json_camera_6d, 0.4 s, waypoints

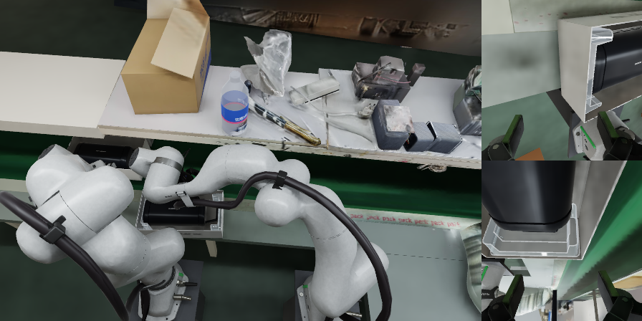R -138 134 1177, 62 43 66, -3 -83 56, 91. L -480 183 1160, 40 61 68, 91 -19 -36, 91. Camera 1225, 1 -52 -85
{"right": {"position": [-0.138, 0.134, 1.177], "rotation": [-0.788, 0.366, 0.496, -0.030, -0.826, 0.562], "gripper": 0.091}, "left": {"position": [-0.480, 0.183, 1.160], "rotation": [0.092, -0.764, 0.638, 0.911, -0.194, -0.364], "gripper": 0.091}}

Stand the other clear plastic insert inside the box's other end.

{"right": {"position": [-0.133, 0.132, 1.159], "rotation": [-0.781, 0.385, 0.491, -0.046, -0.820, 0.570], "gripper": 0.091}, "left": {"position": [-0.480, 0.183, 1.160], "rotation": [0.096, -0.762, 0.641, 0.910, -0.194, -0.366], "gripper": 0.091}}
